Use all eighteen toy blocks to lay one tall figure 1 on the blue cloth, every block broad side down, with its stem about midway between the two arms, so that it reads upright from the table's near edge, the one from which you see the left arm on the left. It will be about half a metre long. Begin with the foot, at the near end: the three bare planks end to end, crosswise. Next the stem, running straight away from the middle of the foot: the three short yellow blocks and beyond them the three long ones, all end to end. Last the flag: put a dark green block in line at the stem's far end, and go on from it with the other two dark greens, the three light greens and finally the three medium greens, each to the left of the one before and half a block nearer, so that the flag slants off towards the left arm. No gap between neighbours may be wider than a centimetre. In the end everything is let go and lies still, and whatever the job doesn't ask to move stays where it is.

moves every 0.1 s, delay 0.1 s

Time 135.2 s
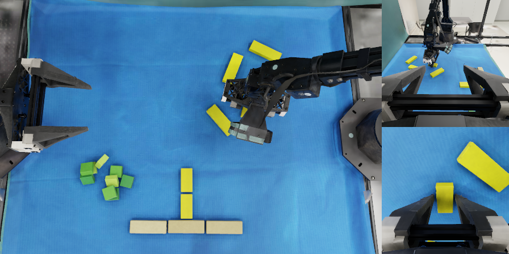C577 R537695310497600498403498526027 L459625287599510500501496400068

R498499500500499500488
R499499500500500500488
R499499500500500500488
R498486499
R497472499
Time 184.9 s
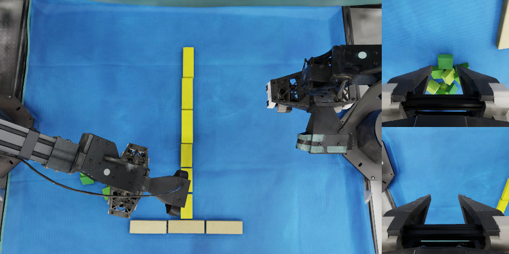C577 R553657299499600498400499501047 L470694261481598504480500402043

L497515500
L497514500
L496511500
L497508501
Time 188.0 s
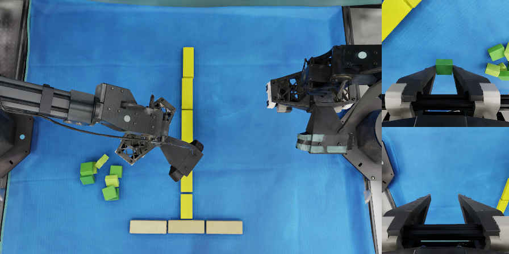C577 R553657299499600498400499501047 L478687289481597512438498421026

L516496543501514498490
L515497543501514499490
L516497543500515499490
L516497543500515498490
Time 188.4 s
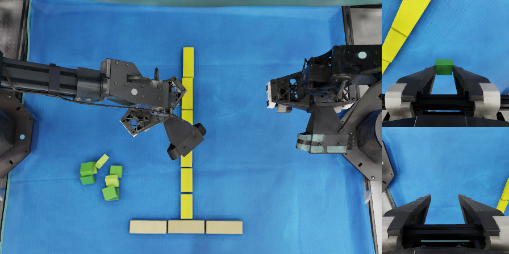C577 R553657299499600498400499501047 L482687303484598515424498435026

L515497543500514498490
L516496544501514498490
L516496544501514499490
L516495543501515498490
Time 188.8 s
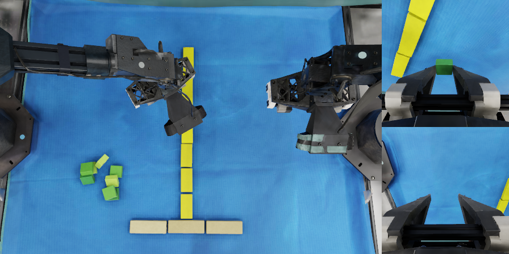C577 R553657299499600498400499501047 L485687317487598518413498451026

L515496544500515499490
L515495544500514498490
L515495544500514498490
L515495545501514498490
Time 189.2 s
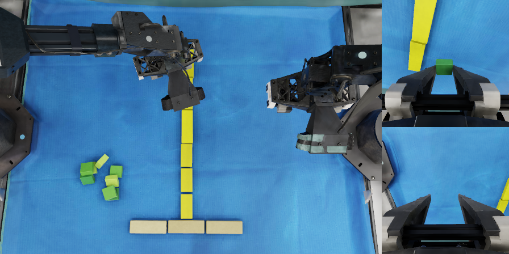C577 R553657299499600498400499501047 L489687331491598519405497469026

L514496544501514499490
L517499543501514498490
L517503539501514498490
L516504533500512498490
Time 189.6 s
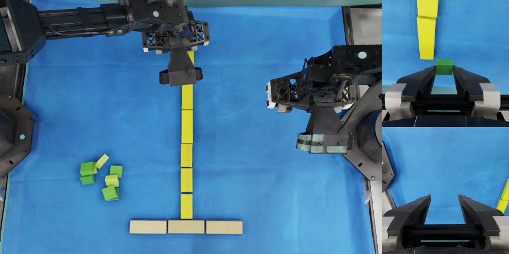C577 R553657299499600498400499501047 L493688344495598520401497488026

L514502526500509498490
L512504515500505498490
L510507507
L509506502
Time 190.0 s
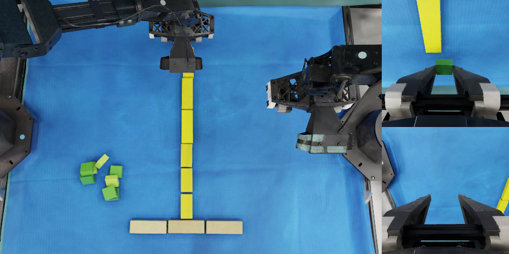C577 R553657299499600498400499501047 L496692350497598520400497496026

L508504501501501498490
L508502501
L509502500501502498490
L509501500
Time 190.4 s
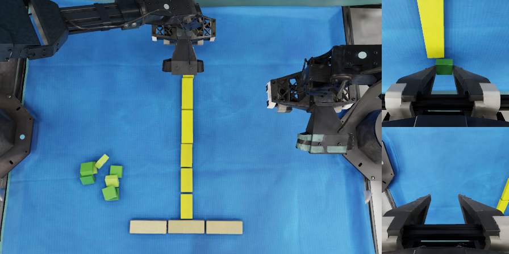C577 R553657299499600498400499501047 L497695350497598520400498496026

L509502499
L507503498
L506499498
L505495502
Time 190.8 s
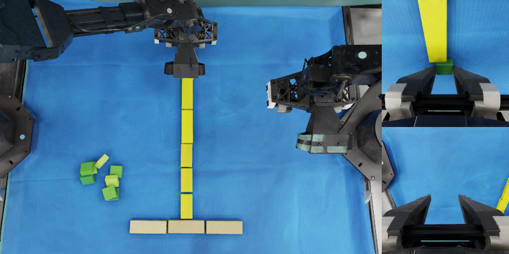C577 R553657299499600498400499501047 L498698349497598520400497498026

L504493502
L504493502
L504493502
L504493502
L504493502
L503494502
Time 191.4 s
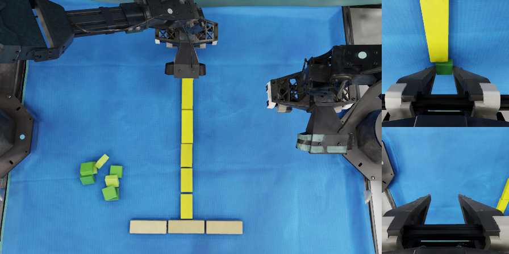C577 R553657299499600498400499501047 L498697350498598520400498498026

L502496501
L501497500
L500498500
L500498500
L500498501
L500498500
L500498501
L500498500
L500498500
L501497500
L500498500
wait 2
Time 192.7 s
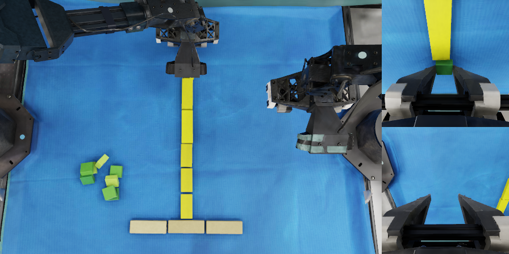C577 R553657299499600498400499501047 L499696350499598520400499498026

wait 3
L502500500500501500490
L504499498
L504500499
L504501499
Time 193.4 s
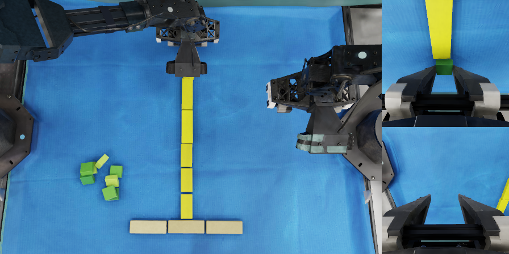C577 R553657299499600498400499501047 L500696350499598521400499498026

L502502499
L501503498
L502503499
L501503499
L501503499
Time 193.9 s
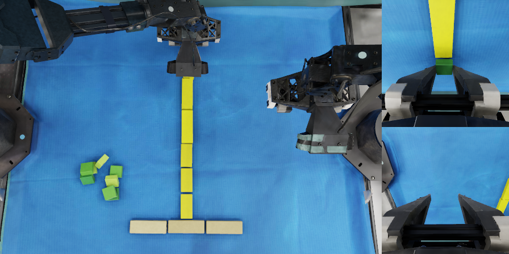C577 R553657299499600498400499501047 L500695350499598521400500498026

L500504499
L500504500
L500504500
L499504500
L499504500
L499503499
hold
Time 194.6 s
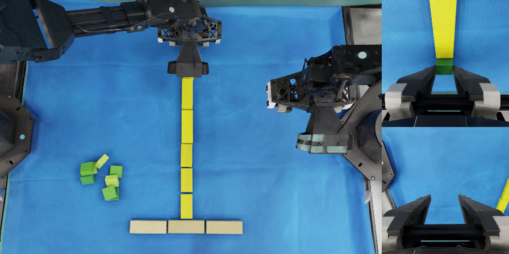C577 R553657299499600498400499501047 L500696350499598521400500498026

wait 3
L498503500
L496507499
L497506499500500501522
L496505500500499501522
L496504500500499501515
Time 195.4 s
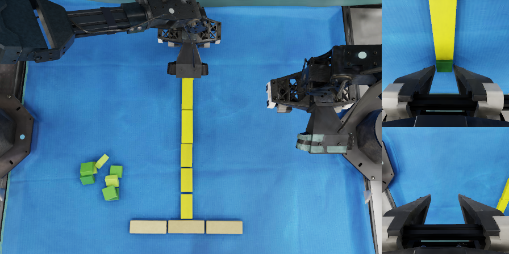C577 R553657299499600498400499501047 L500697350500598521400500499045

L497502499
L496503499
L497503499
L497502500
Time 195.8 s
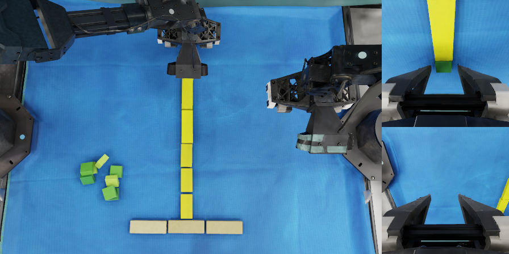C577 R553657299499600498400499501047 L500697349499598521400499498047

L497488497
L498475494
L494468482499499499500
L491465472499497498500
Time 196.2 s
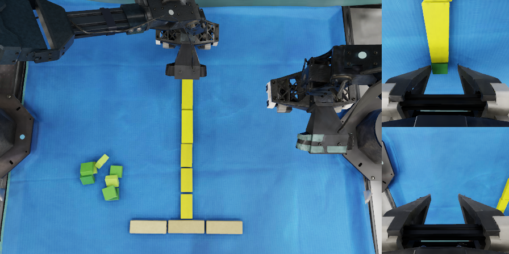C577 R553657299499600498400499501047 L498695347496598520400497497047

L489467465498496497500
L486476462498497498500
L484482462498497498500
L484486462498496498500
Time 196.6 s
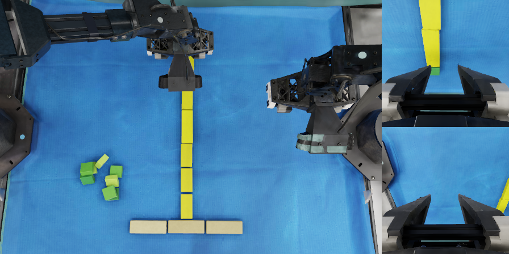C577 R553657299499600498400499501047 L493688334496598517400497493047

L490488474499497498500
L489489473499498498500
L486489469498497499500
L484488464498496498500
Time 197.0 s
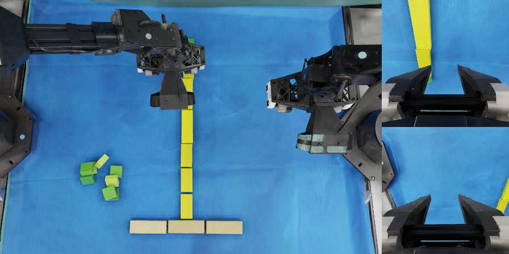C577 R553657299499600498400499501047 L488686324495599515401497488047

L490490472498498498500
L490491472498498498500
L486491470498496499500
L483491464498496499500
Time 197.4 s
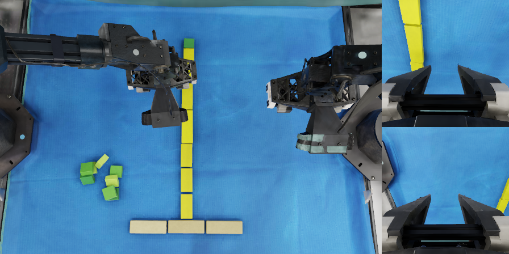C577 R553657299499600498400499501047 L484685314495599513401497484047

L489492472
L489493472498498499500
L486493470497496499500
L483492463497496498500
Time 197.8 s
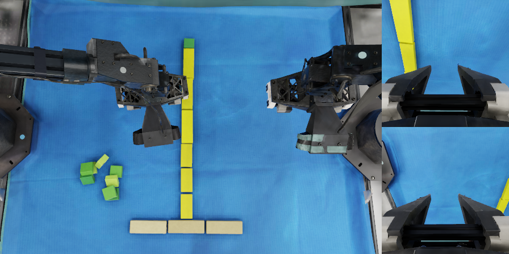C577 R553657299499600498400499501047 L479683303494599511402497480047

L489493471498498498500
L489493471498498499500
L486494470498496499500
L483494463497496499500
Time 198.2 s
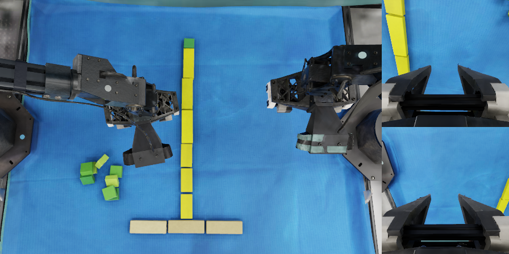C577 R553657299499600498400499501047 L475682292495599509403497476047

L488495471498498499500
L488495472498498500500
L485495470497496500500
L482494463497496500500
